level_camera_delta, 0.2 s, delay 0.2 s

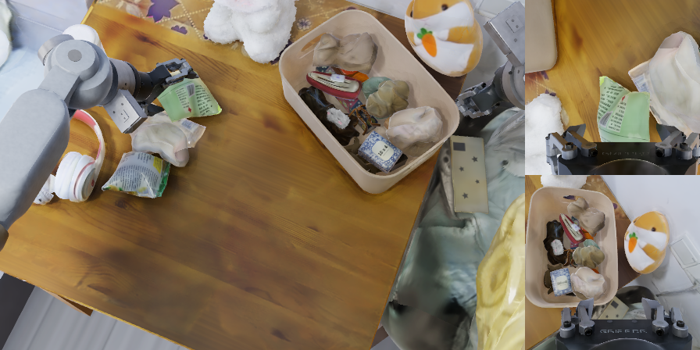R 309 864 456, -2 91 42, 80 -24 55, 64. L -150 1103 570, 40 85 34, -72 53 -45, 92. Camera 1156, 0 94 35, 100 0 0

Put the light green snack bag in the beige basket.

R500500500500500500501 L503512505500500500499
